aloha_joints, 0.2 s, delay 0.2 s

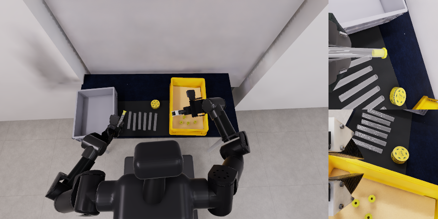R joints -39 -32 35 -75 -78 71 -12, 517 -125 144, 22 43 -87, 28 -89 -37, 35. L joints 7 44 -18 -115 38 43 15, 455 267 153, 71 -12 -69, -31 -94 -16, 19. Camera 21 -29 1385, 39 -1 -92, -1 -100 1
[0.126, 0.770, -0.315, -2.005, 0.655, 0.743, 0.257, 0.23, -0.673, -0.566, 0.613, -1.315, -1.359, 1.243, -0.210, 0.43]

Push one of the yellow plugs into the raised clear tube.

[0.088, 0.755, -0.145, -1.933, 0.743, 0.926, 0.347, 0.08, -0.698, -0.628, 0.716, -1.358, -1.183, 1.190, -0.193, 0.44]
